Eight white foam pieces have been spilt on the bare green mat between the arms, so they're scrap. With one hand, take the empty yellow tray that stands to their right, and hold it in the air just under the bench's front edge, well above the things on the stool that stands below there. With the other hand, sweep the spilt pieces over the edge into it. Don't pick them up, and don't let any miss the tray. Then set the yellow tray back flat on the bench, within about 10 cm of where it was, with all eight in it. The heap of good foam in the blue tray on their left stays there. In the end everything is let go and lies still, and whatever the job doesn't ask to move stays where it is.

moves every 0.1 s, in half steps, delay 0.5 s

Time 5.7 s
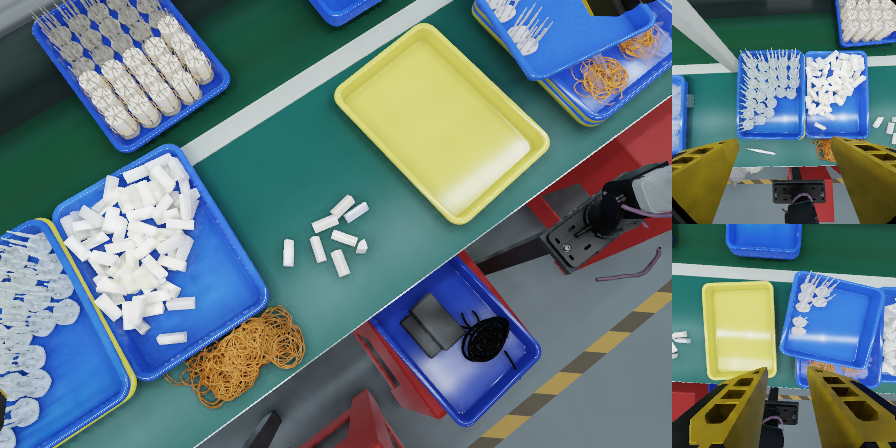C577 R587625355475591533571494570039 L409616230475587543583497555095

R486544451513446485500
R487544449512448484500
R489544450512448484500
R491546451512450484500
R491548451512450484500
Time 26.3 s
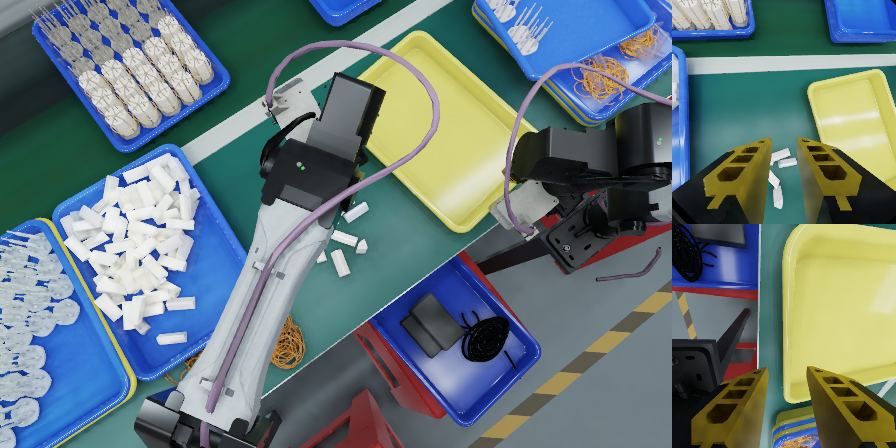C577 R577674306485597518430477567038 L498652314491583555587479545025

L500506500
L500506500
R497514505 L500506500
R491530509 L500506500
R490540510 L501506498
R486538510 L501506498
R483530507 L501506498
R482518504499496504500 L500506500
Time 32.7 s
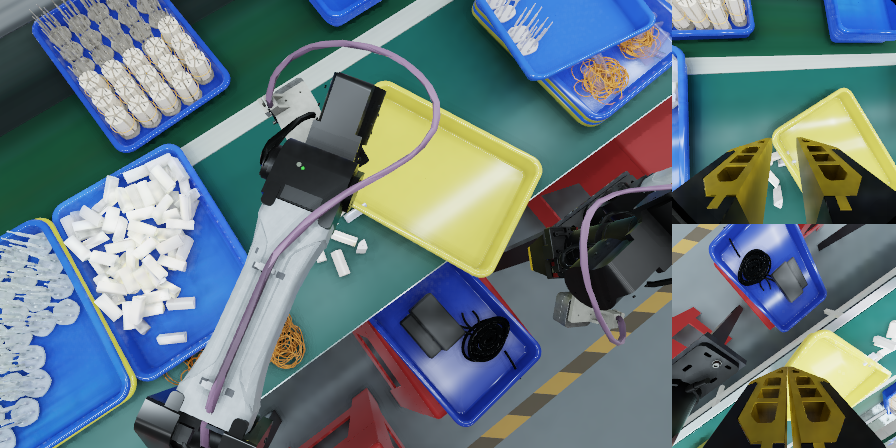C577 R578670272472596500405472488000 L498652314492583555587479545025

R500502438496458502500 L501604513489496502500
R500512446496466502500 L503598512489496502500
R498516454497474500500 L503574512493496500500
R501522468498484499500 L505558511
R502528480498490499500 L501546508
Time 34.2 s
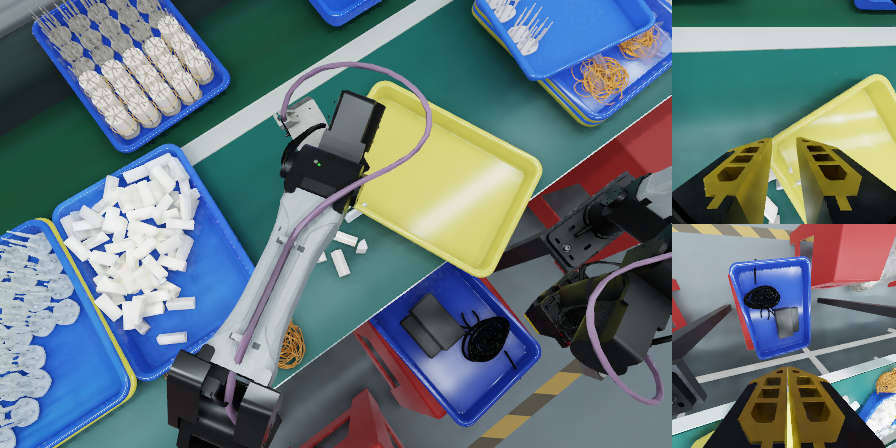C577 R579677251475596485423471444000 L499671317491586551587482546025

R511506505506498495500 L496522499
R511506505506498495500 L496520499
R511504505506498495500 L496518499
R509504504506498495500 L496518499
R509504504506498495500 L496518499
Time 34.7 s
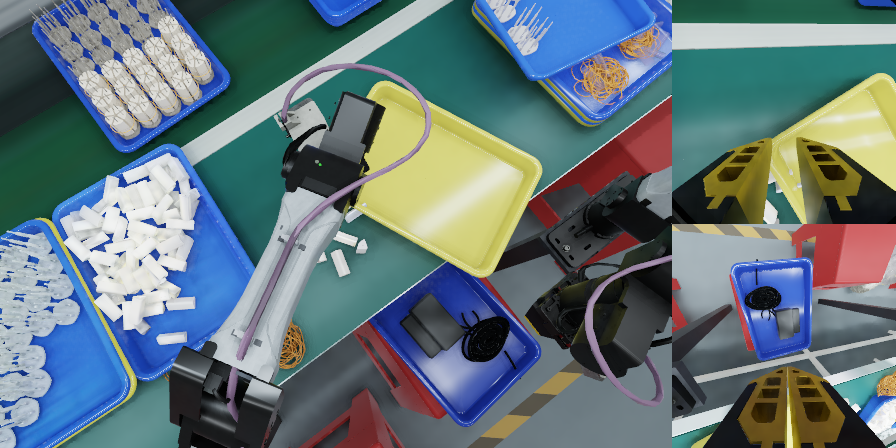C577 R579677251475596485423471443000 L499672317491586550587482547025

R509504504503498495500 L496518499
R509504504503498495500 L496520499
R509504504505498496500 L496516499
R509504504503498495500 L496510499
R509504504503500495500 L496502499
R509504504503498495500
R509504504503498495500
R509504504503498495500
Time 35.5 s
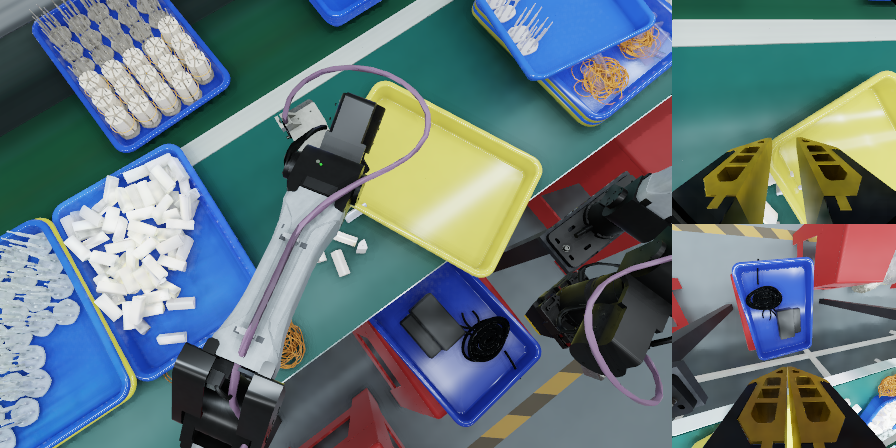C577 R580678251476596485423472442000 L499674317490587549587483547025

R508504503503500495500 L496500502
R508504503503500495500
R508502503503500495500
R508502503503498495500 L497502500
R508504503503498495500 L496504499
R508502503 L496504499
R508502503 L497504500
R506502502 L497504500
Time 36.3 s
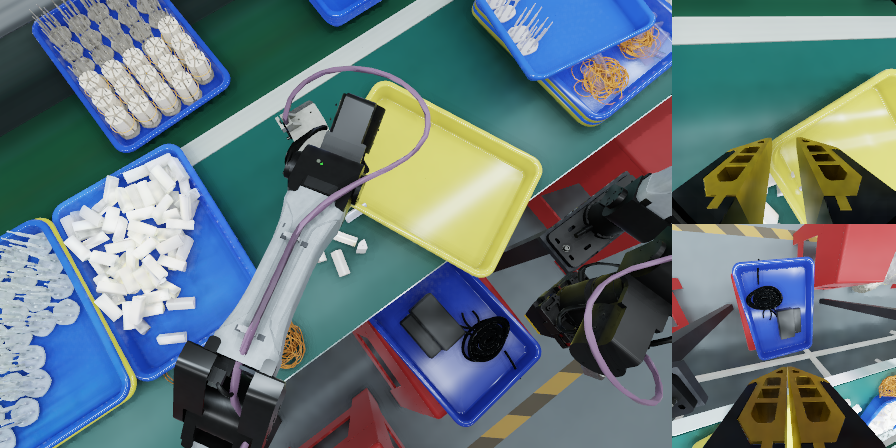C577 R580678251476596485423472442000 L499674317490587549587483547025

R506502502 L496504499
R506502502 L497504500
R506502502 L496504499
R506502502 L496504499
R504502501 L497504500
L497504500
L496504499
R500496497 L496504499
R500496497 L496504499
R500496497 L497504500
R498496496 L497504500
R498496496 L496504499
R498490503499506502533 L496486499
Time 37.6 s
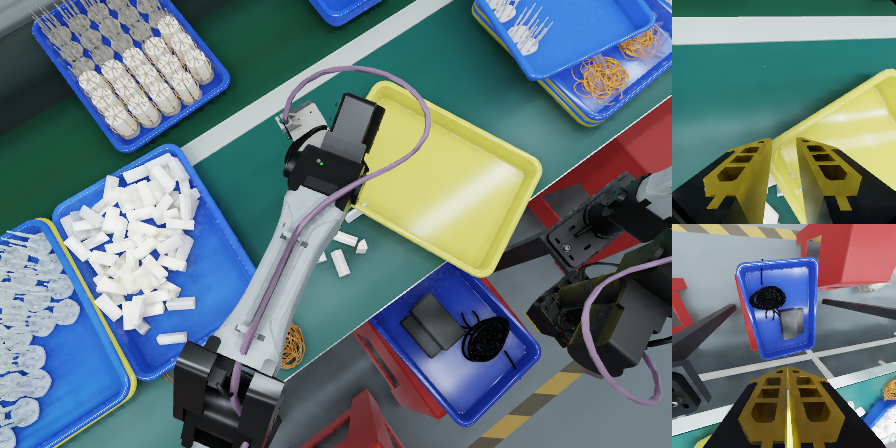C577 R581679252478597487423474442000 L499674316490587549587483547025

R497484510499512502533 L496468499
R496474526499524502522 L497440498503498500500
R492462539498536503500 L496420495
R491464530498530503500 L494442491
R489462539499536504500 L493444483502500501500
R491462547500544503500 L491454474500502503500
R488462561502552504500 L489450470503504502500
R489462563502556504500 L491426474510504500500
R492474566502556504500 L496416482514504498500
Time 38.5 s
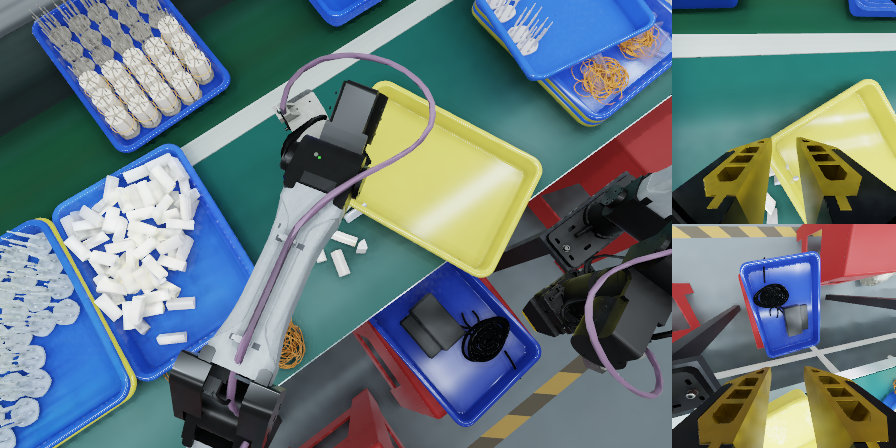C577 R581676256478597488417475450033 L500663318491585552586480547025

R494482567502556504500 L500418493517504497500
R494492567502556504500 L501440496513504499500
R494500567502556504500 L501458496509504501500
R495510568502556501500 L501466496507502500500
R499516570503554500500 L501466496507502500500
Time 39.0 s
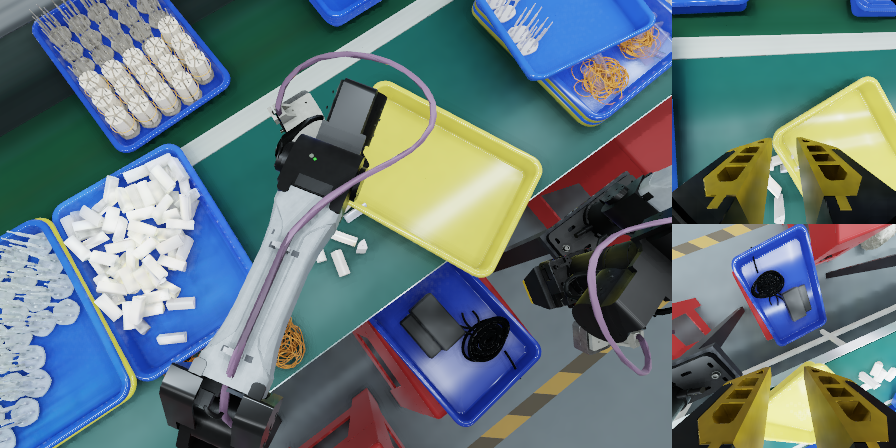C577 R580671264476597494407476471033 L498662314490587549586483547025

R498516568504552501500 L501466496507502500500
R498514560503548502500 L501466496507502500500
R499508543503536502500 L501466496507502500500
R499506539503532502500 L501466496507502500500
R497506535503528502500 L501466496507502500500
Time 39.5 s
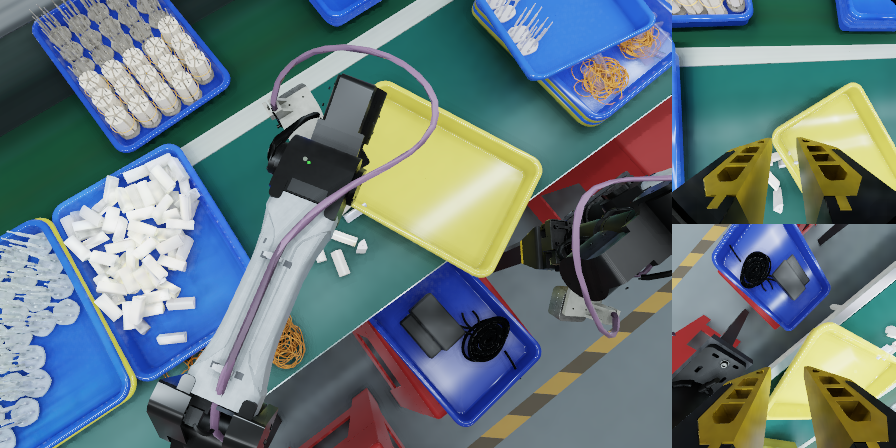C577 R579671277476597502403476508033 L498657314491585552586481546025

R499508536503526502500 L501470498507502500500
R499508532503524502500 L500482500
R497506528504522505500
R497504528504520505500 L500508503
R496502522504516505500 L500510503
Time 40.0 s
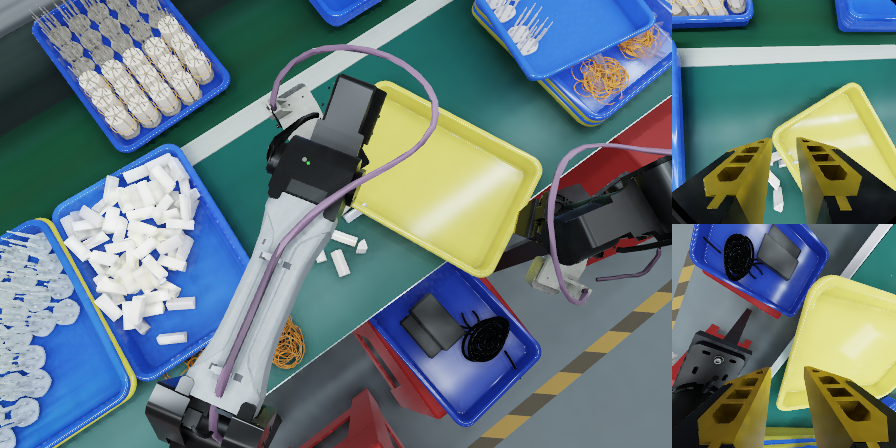C577 R578673286478597508408477530033 L498655313492585553587480546025

R498502520504514505500 L500508503
R496502519502514504500 L500508503
R496502519502514504500 L500508503
R496502516504512505500 L500506503
R496502512504508505500 L500506503
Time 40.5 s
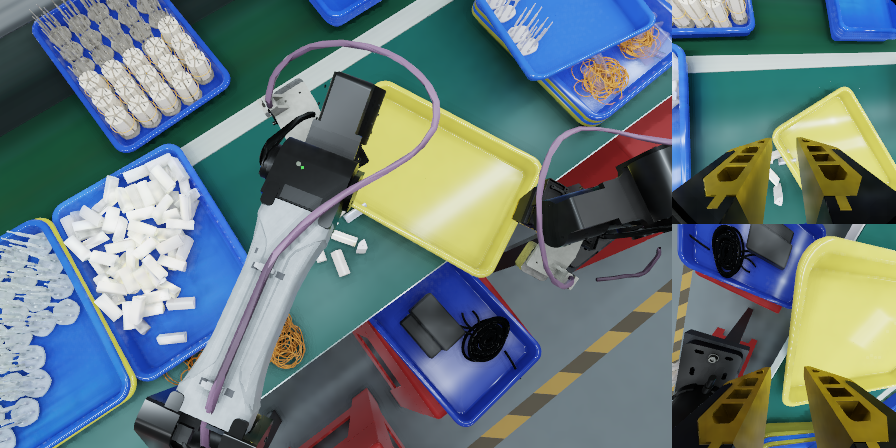C577 R579674290480597510411478539033 L498652313492583555587479545025

R496502512504508505500 L500506503
R495500511504506505500 L500504503
R495500511504506505500 L500504503
R495500511504506505500 L500504503
R495500511504506505500 L500504503
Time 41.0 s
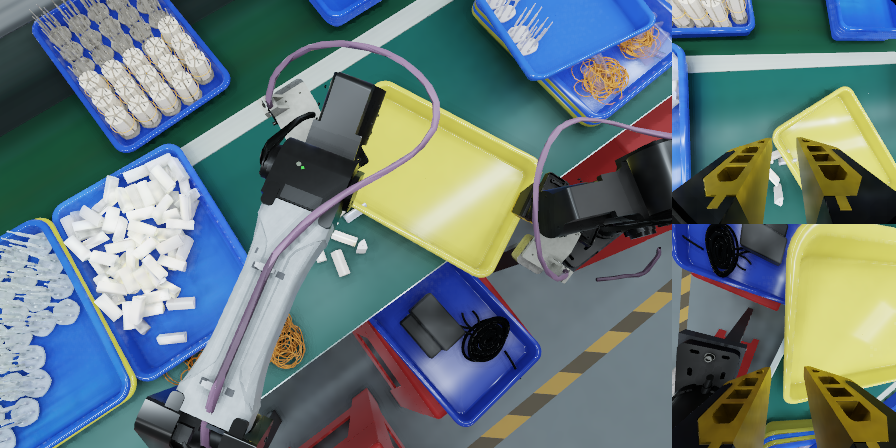C577 R579674292481598512413478544033 L498652313492583555587479545025

R494500508504506505500 L500504503
R495500506502504504500 L502504501
R497498505 L500504503
R497498505 L502504501
R498498503 L502504501
L502504501
L500504503
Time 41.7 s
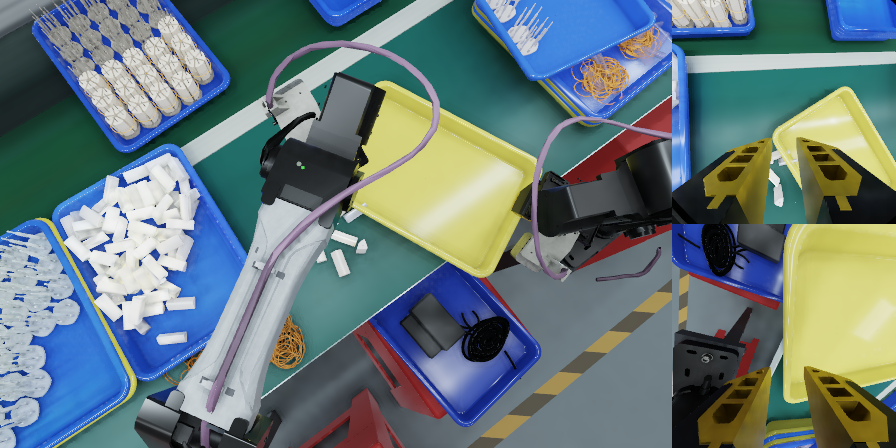C577 R579675293481597513414477545033 L498652313492583555587479545025

L500504503
R493516503 L500504503
R489534502 L502504501
R490532503 L500504503
R486530502 L502504501
R482528502 L500504503
R484528501 L502504501
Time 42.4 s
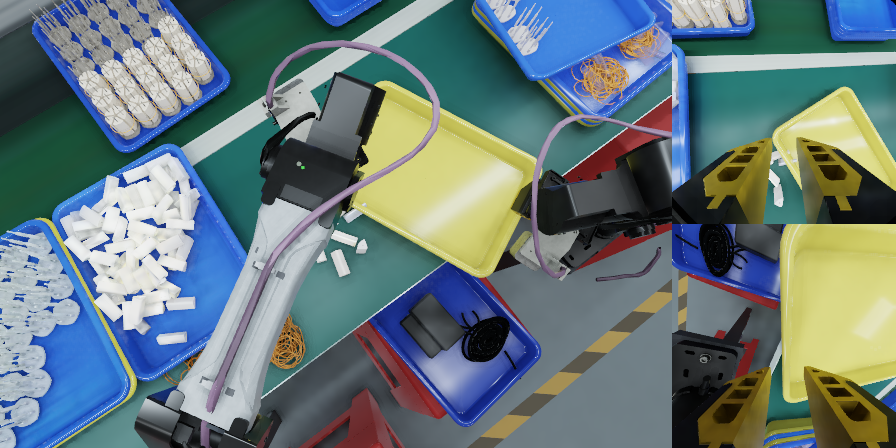C577 R579675293480597513414476546033 L498652313492583555587479545025

R486526502 L500504503
R486520502 L502504501
R487520501 L500504503
R490518500 L502504501
R492516501 L502504501
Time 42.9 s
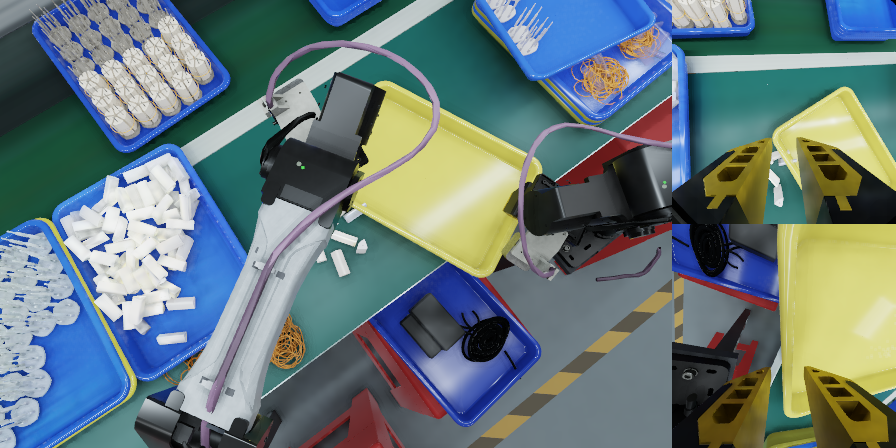C577 R578681294480597513415476547033 L498652313492583555587479545025

R492514501 L502504501
R492516501 L500504503
R494512501 L500504503
R496508499 L500504503
R497504500 L502504501
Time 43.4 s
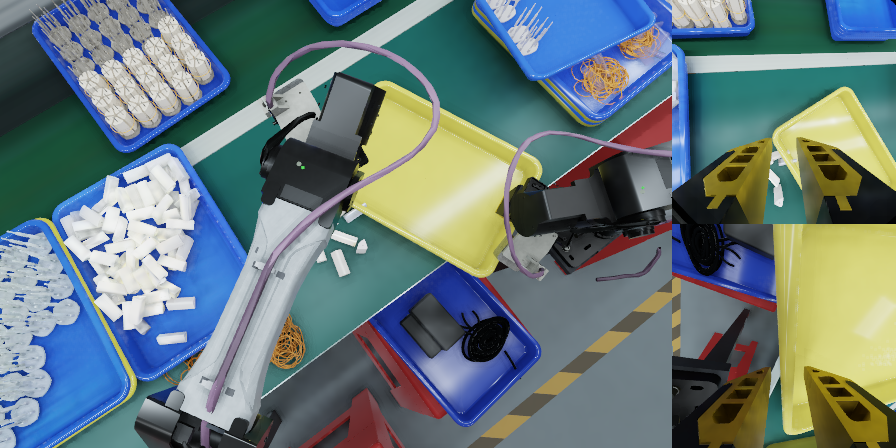C577 R577685294480597513415476547033 L498652313492583555587479545025

R498504499 L502504501
R500504500 L500504503
R500504500 L500504503
R503504500 L500504503
R503504500 L502504501
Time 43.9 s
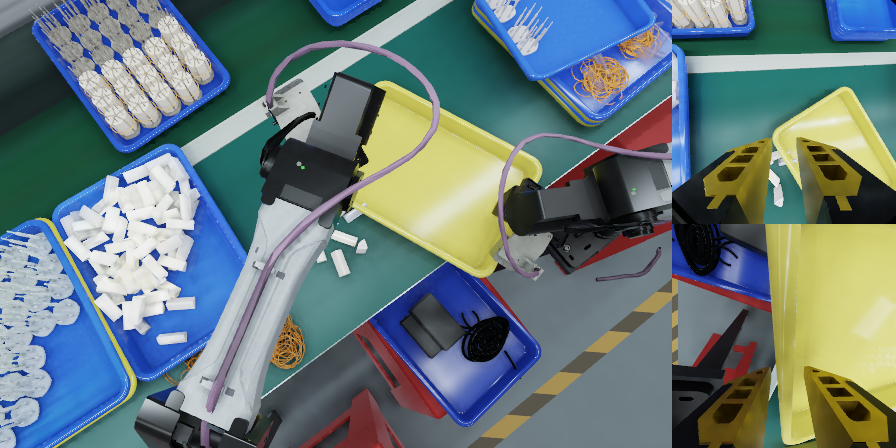C577 R576687294479597513415475547033 L498652313492583555587479545025

R502504501 L500504503
R502504501 L500504503
R501504498 L500504503
R501504498 L502504501
R503504500 L502504501
R502504501501500498468 L502504501
R503504500501500498468 L500504503
R501504498501500498487 L500504503
L500504503
L502504501
L502504501
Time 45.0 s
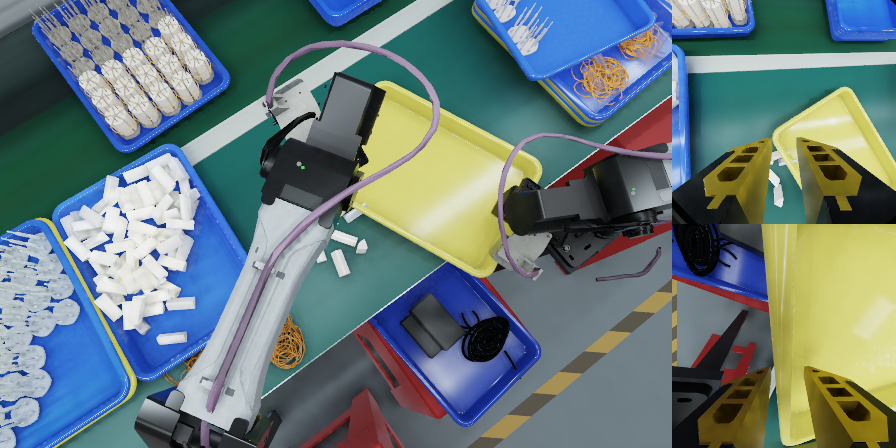C577 R576687294479597513415475547023 L498652313492583555587479545025

hold
L500504503
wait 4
L500504503
L499504502
L500506500
L500508500
L500508500
L500508500
L500508500
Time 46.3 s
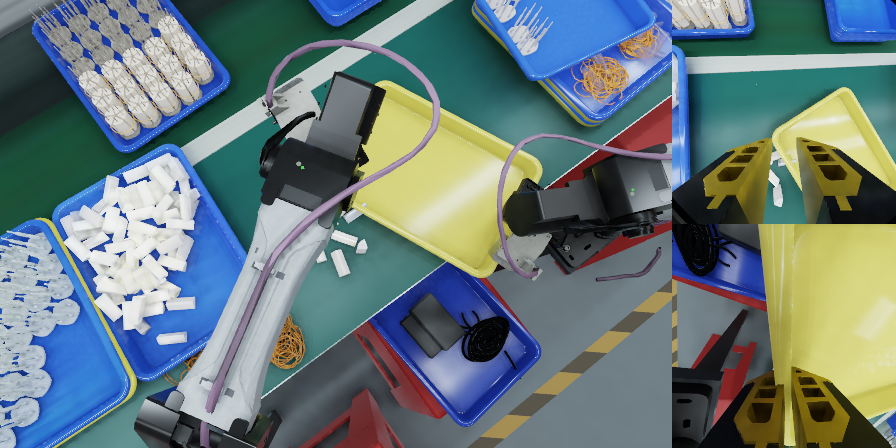C577 R576687294479597514415475547004 L498652313492583555587479545025

R500488500 L500508500
R500476500500500503497 L500506500
R500466500 L500508500
R497456500502500504497 L500508500
R496446499503500507497 L500508500
R493442500504500508497 L500506500
R487438501503500512497 L500506500
R480434503503500512497 L500506500
R479428505505502513497 L500508500
R479424505503502512497 L500506500
R481432506503502512497 L500506500
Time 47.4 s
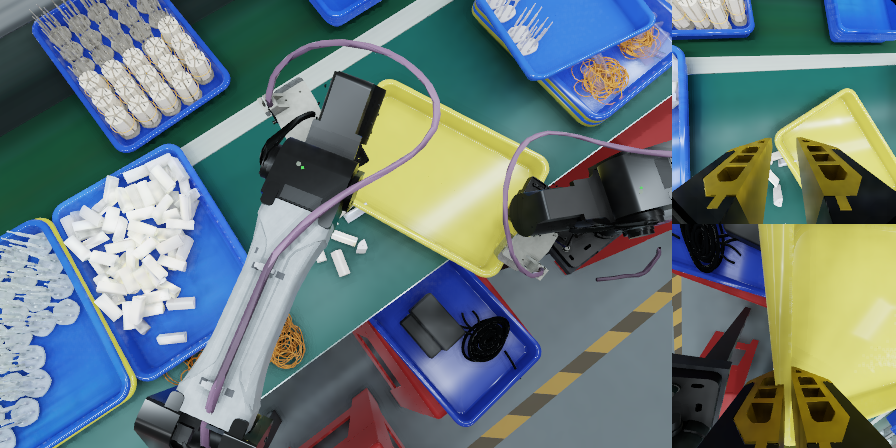C577 R578684294482597514415477547004 L498652313492583555587479545025

R484442506503500512497 L500506500
R485456507503500512497 L500506500
R485464507503500512497 L500506500
R483466507503500512497 L500506500
R479466505504500515497 L500506500
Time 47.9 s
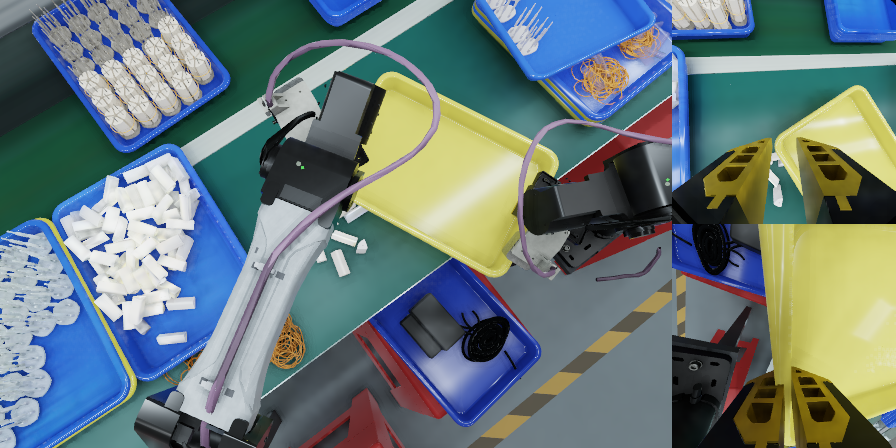C577 R577675294481597514415477547004 L498652313492583555587479545025

R477466505504500515497
R475466504504500515497
R475466504503500517497
R475466504503500517497
R475466504503500517497
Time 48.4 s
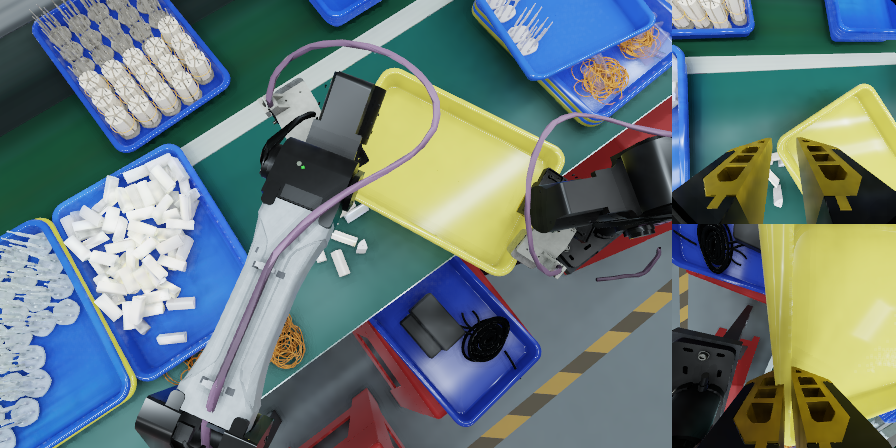C577 R579674294483597514414478546004 L498652313492583555587479545025

R475466504503500517497
R475466504504500515497
R477470505504500515497
R484482506503500510497
R492492504
R493492503
R493492503
R493492503
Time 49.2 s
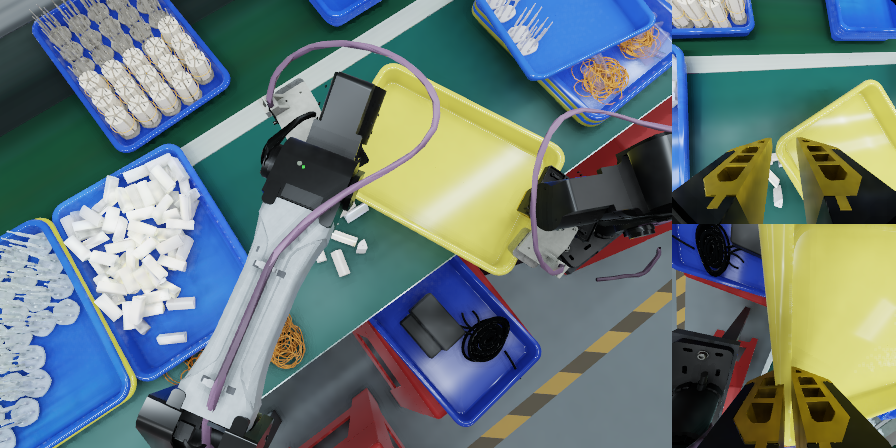C577 R577672294479597514415475547004 L498653313492583555587479545025

R493492503
R493492503
R493494503
R493494503
R494496501
R494496501
R494496501
R494496501
R494496501
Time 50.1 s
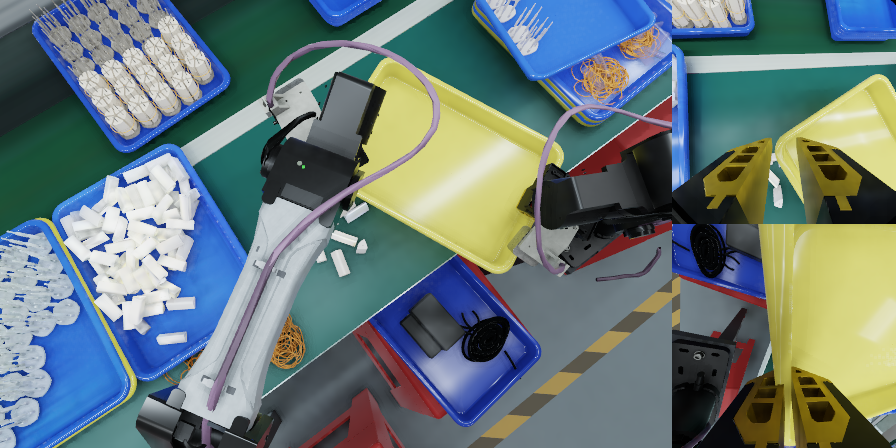C577 R576670294477596515416473546004 L498653313492583555587479545025

R494496501
R494496501
R497498500
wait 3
R497500493500496500497
R499500487500490500497
R500498473500480500497
R501498464500472500497
R502498452500462500497
R504498446500458500497
R503496441500452500497
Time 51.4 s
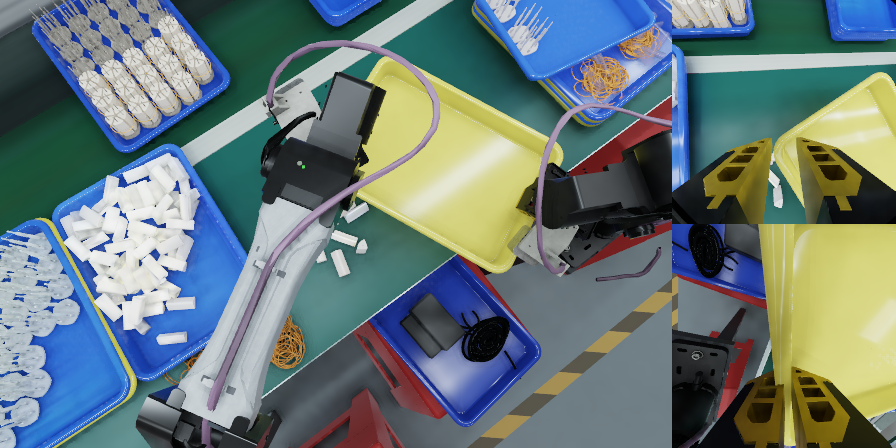C577 R576670294476596515415472545004 L498653313492583555587479545025

R503496438498452499497
R502496435498450499497
R502500432498450499497
R503500431497448498497
R502500428496448499497
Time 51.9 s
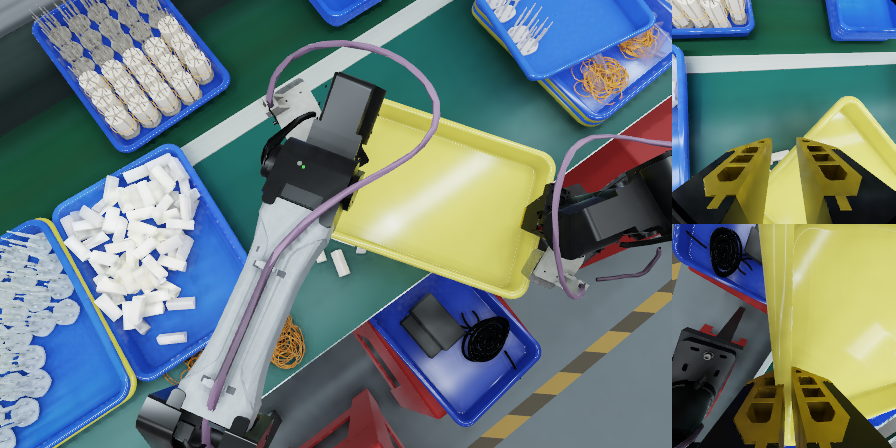C577 R577670286473596511408472526004 L498653313492583555587479545025

R502500428494448498497
R503500424494446498497
R503500424494446495497 L500518503
R504498422494446495497 L501538506497498500500
R506502423492446497497 L501558508494498501500
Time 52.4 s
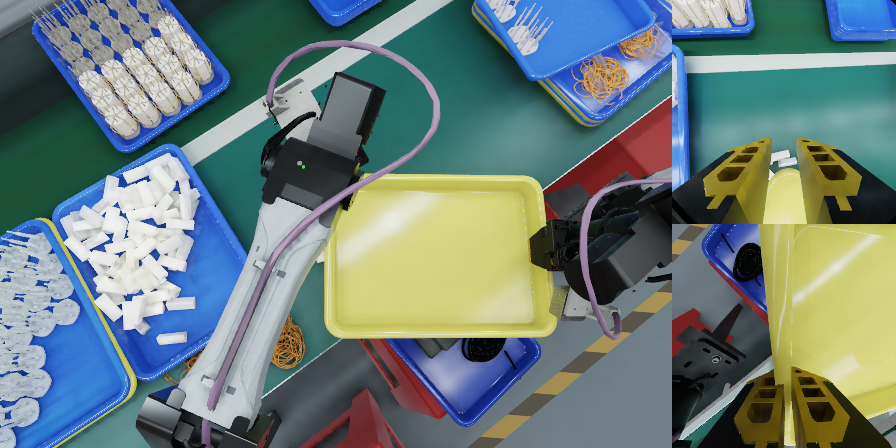C577 R578669274471596503404471493004 L498653314492583555587479545025

R508506424492448497497 L504568515494498501500
R507524431492456497497 L504574515494498501500
R506536440494466495497 L505570513496496499500
R505536452492476497497 L503552512
R507542466494484495497 L503534512500498497500
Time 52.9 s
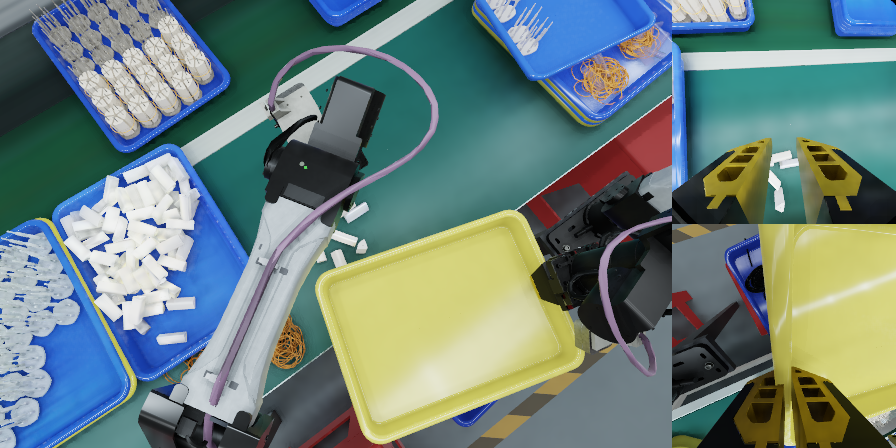C577 R578668262472596494412472463004 L498656313491584553587480545025

R512546477495490494497 L505526511
R514548483496494492497 L504524508500498497500
R515542486496496492497 L501522506
R513538485493496493497 L502522504
R513536485493496493497 L500522503
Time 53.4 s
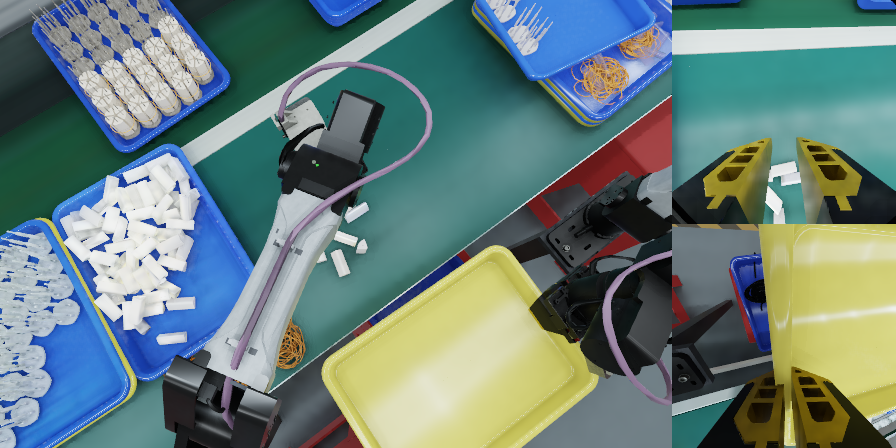C577 R578671253473596488422471444004 L498670315489586550587484547025

R514532488495496494497 L502518501
R519528494497496490497 L500514500
R523524499501496488497 L500510500
R523524502501496488497 L500508500
R523524502501496488497 L500508500
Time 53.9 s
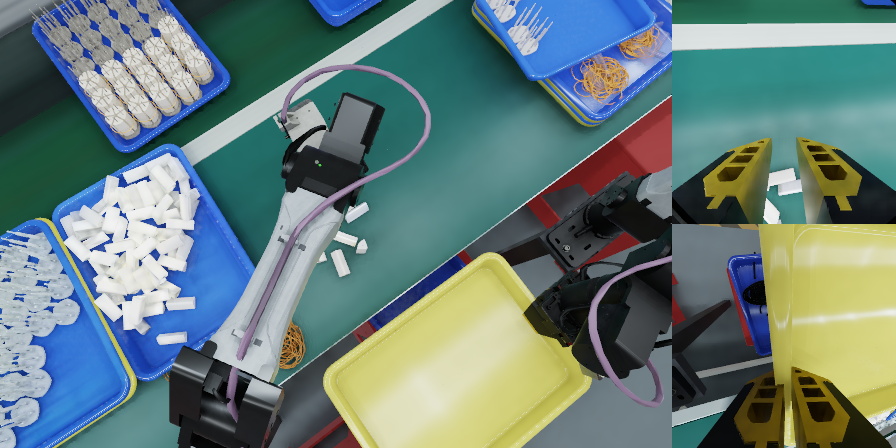C577 R578676252473595487423471443004 L499673316490586550587483547025

R524522500501496488497 L500508500
R524522500501498488497 L500508500
R524522500501498488497 L500508500
R523522502501498488497 L500506500
R523522502499498487497 L498506499
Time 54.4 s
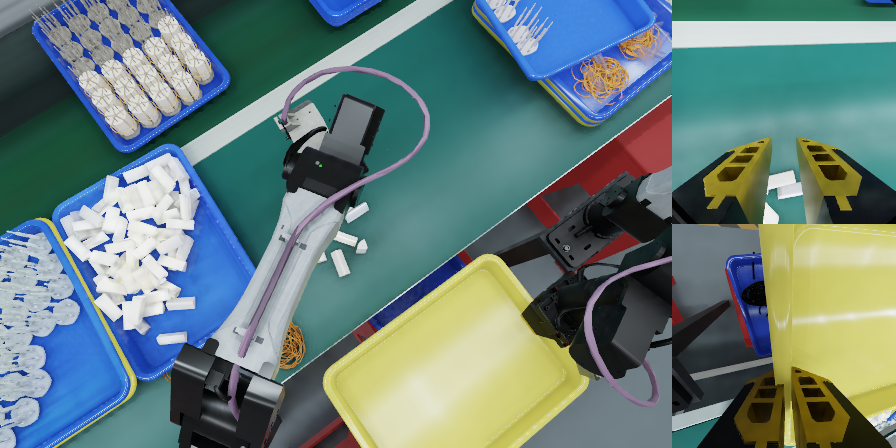C577 R578677251473595487424471442004 L499674317490586550587483547025

R523524502499498487497
R523524502499498487497
R523522502501498488497
R522522504501498488497
R522522504501498488497
R522522504501498488497
R523522502501498488497
R523522502501498488497
R523522502499498487497
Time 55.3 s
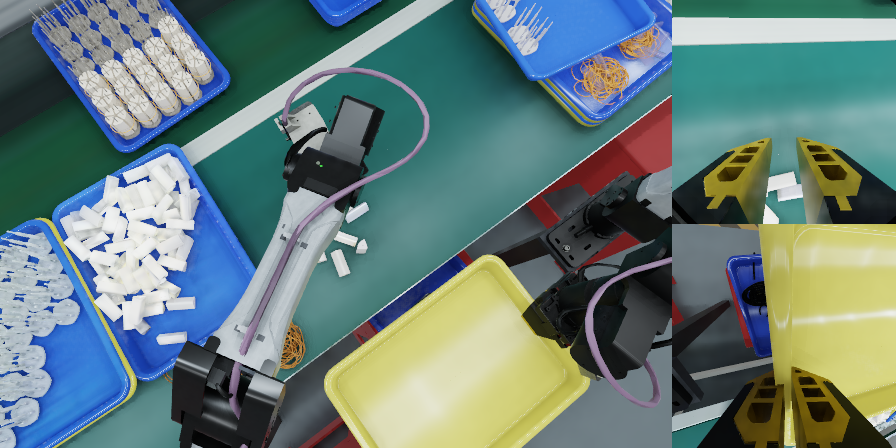C577 R578677251473595487424471442004 L499675317489586550586483548025

R523522502499498487497
R523522502499498487497 L500496500
R522522504501498488497 L502496501
R520544502501498488497 L502496501
R517562500501498488497 L502496501
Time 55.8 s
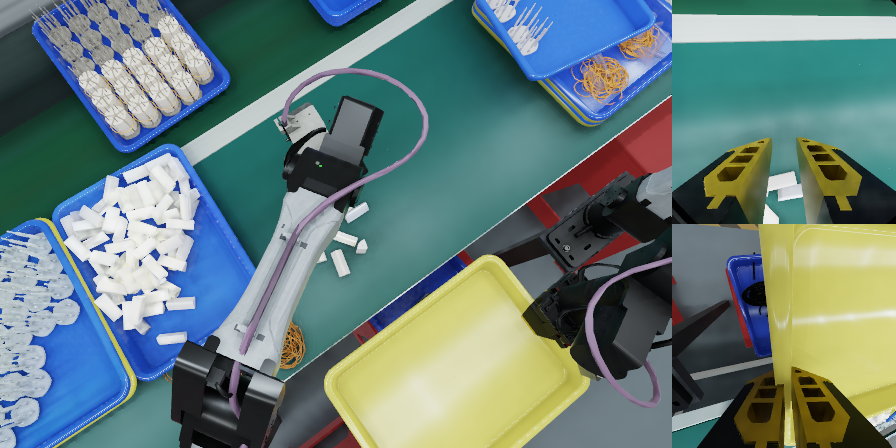C577 R578677251473595487424471442004 L499675316490586549586483548025

R513582495500498490497 L502514497495498504500
R507590490497498490497 L505532494493496507500
R502592484494498495497 L506546492489494509500
R496590478490500497497 L507552487489494512500
R495590477488498499497 L504542484492494511500
R493588475488500499497 L510530480496496509500
R490586480488500499497 L512520479498498506500
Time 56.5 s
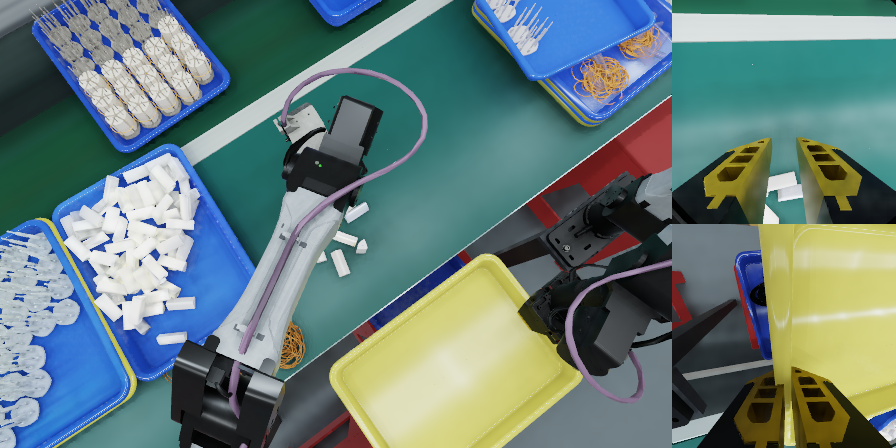C577 R581688254478597492423478441004 L499677317490587548586483549025

R485584487487498501497 L512526477498498506500
R470558511487498501497 L514518471499498509500
R458536531487498501497 L519508467500496510500
R450508545489498502497 L527508445497496508500
R453500552492494501497 L534508426494498505500
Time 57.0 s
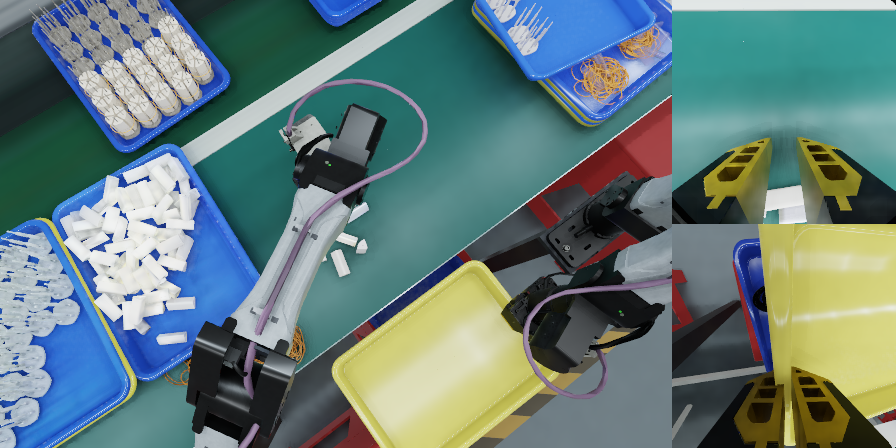C577 R581705253481598493422481440004 L499685315485589543585489552025

R476500544494488498497 L543508403490500503500
R491498533494486495497 L545506392489502502500
R499498519492486494497 L544506391488502499500
R506498505492488494497 L541506392491502496500
R512500497492490494497 L541504392493502493500
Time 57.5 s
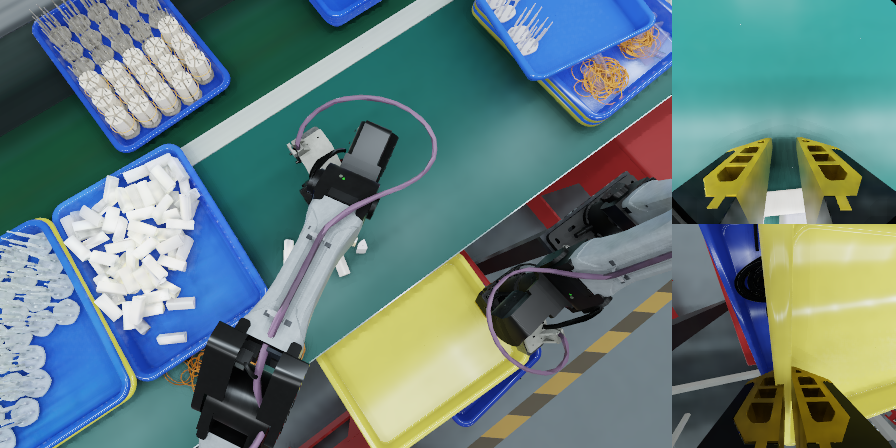C577 R571713261479597492420478445004 L501688310478587545583492555025

R516500492492492494497 L541504392493502493500
R515500489490494493497 L549504395495504489500
R517500490490496493497 L554504401498504489500
R514500490490498493497 L556502402498506486500
R514500490490498493497 L560502403497504488500
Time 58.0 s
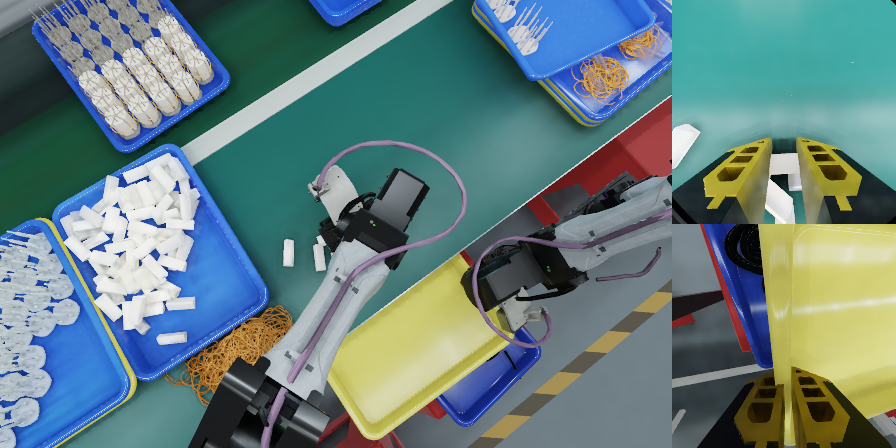C577 R567713267479597492422478442004 L508688293477586545584494554025

R516500492490498493497 L562502404495504489500
R514500490490498493497 L562502404494502491500
R514500490490498493497 L558502402493502493500
R516500492492498494497 L555502399492500494500
R514500490492498494497 L551500399491500496500
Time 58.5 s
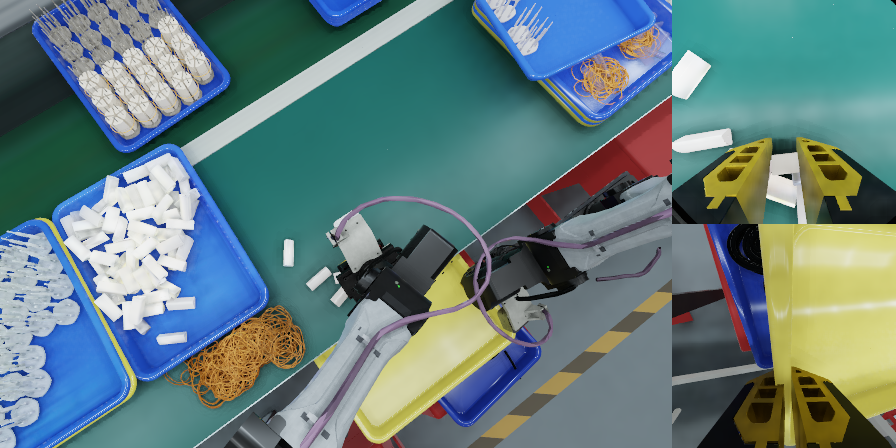C577 R567713267479597492423478440004 L515688278482586548585489551025

R516500492492498494497 L541478409488498499500
R514500490492498494497 L529458418488498499500
R514500490492498494497 L506426457492496501500
R514500490492498494497 L491398491
R514500490492498494497 L483400510
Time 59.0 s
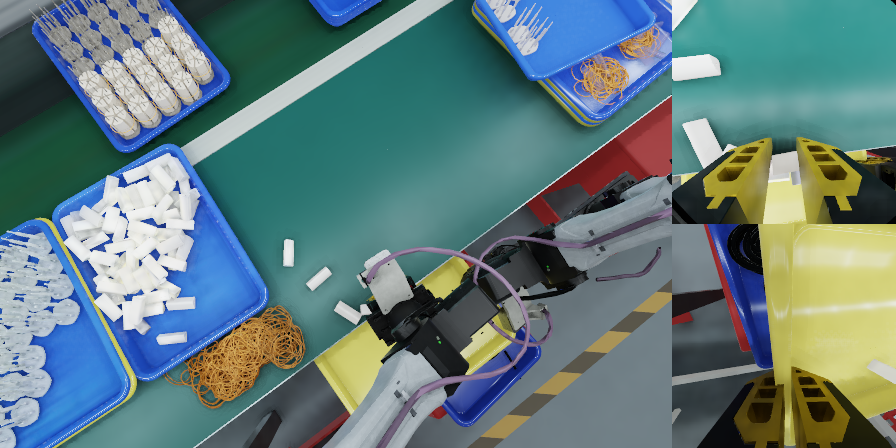C577 R567713267479597492423478440004 L529687263486584552586484549025

R514500490492500494497 L464420526
R513500492492500494497 L449444540498500506500
R512500494494500495497 L436466555497500508500
R511500495495500497497 L436472562497502508500
R510500497 L442476564498506506500
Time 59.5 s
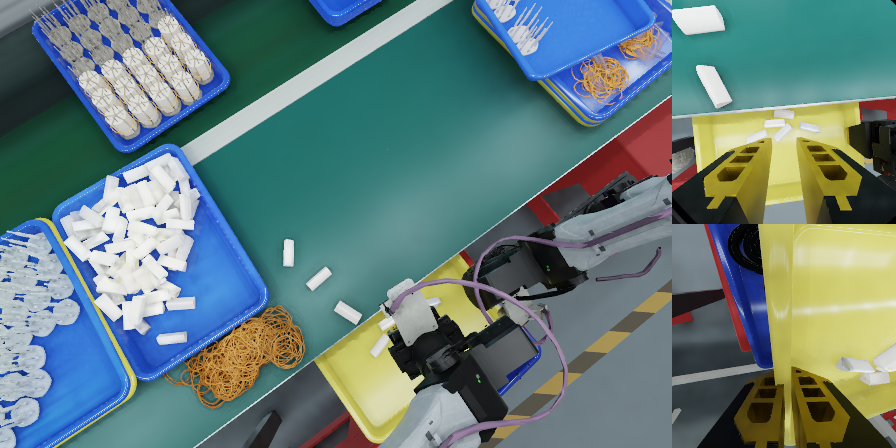C577 R567713267479597491423478440004 L534682254488588547586486550025

R510500497 L451478565499508504500
R511502498 L455478569500508503500
R511502498 L457482570502508501500
R511502498 L456490572499508502500
R511502498 L454498571498508503500
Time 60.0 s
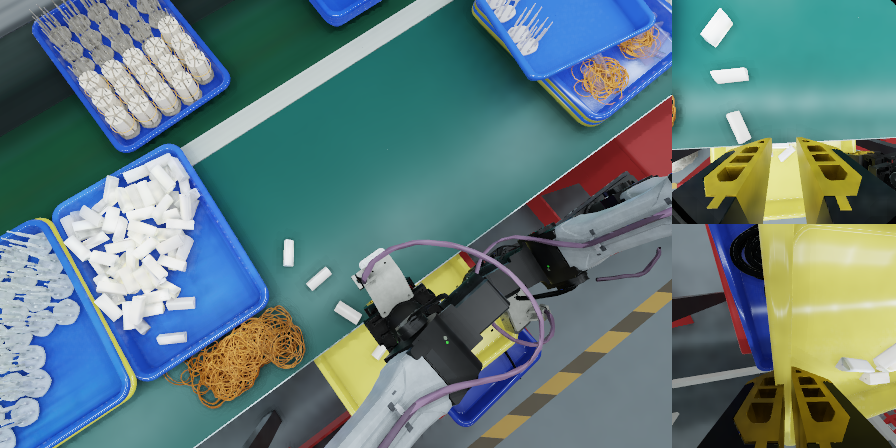C577 R568713266480597489423478440004 L523677264483588544583488555025

R511502498 L454502571497510505500
R511502498 L455502569497510505500
R510502500 L454500571498508506500
R506502499 L456500572498508506500
L454500571498508506500
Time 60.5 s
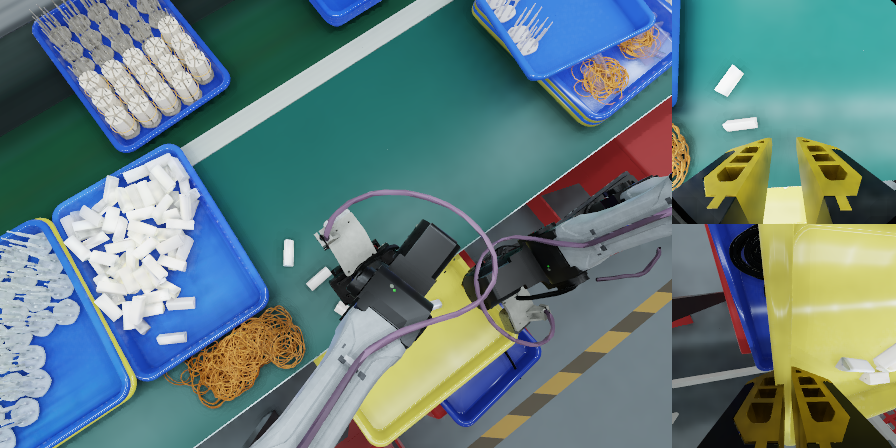C577 R568713266480597489423478440004 L510676279482588543582489556025

L454500568497508505500
L458500558497508505500
L470500542497508505500
L478500531494508505500
L483500524494508505500
